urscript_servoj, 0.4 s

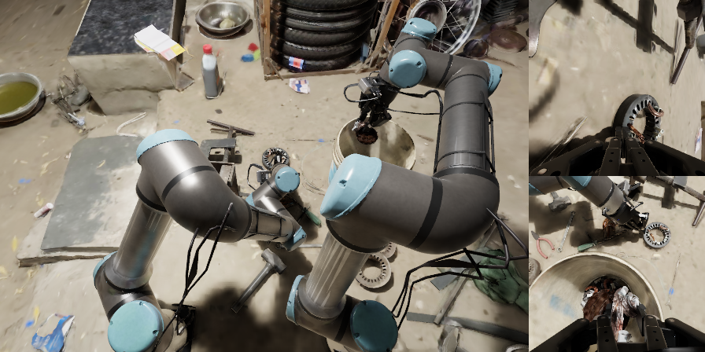R joints 67 -77 78 -84 -83 50, 577 -349 308, -5 17 -98, 96 28 0, 36. L joints 35 -54 112 -172 -55 37, 597 -79 28, 67 5 -74, 74 7 67, 3. Camera -88 -15 989, 56 -1 -83, -1 -100 1
servoj([1.1651, -1.3417, 1.3560, -1.4690, -1.4409, 0.8664]) # right
rq_move(152) # right
servoj([0.6037, -0.9438, 1.9609, -3.0096, -0.9517, 0.6543]) # left
rq_move(245) # left

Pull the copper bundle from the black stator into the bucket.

servoj([1.0823, -1.3762, 1.5085, -1.5959, -1.4331, 0.9359]) # right
rq_move(255) # right
rq_move(255) # left
